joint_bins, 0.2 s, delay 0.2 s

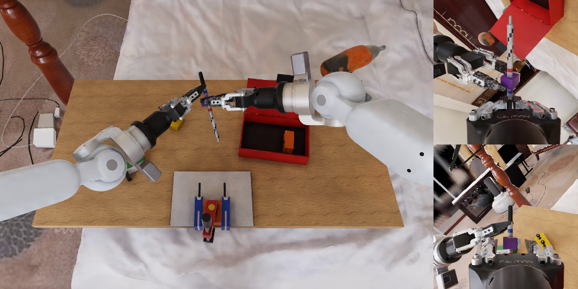R joints 43 54 -87 74 123 -25 -33, 627 42 367, 21 90 -38, 69 -41 -59, 54. L joints -49 -40 104 -104 31 25 -19, 647 62 389, 77 -63 -2, 42 53 -74, 10. Camera 147 -7 987, 50 3 -87, 6 -100 -1

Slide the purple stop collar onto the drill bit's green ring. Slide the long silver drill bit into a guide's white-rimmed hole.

134 119 127 130 125 121 122 126 128 128 128 128 128 128 128 0
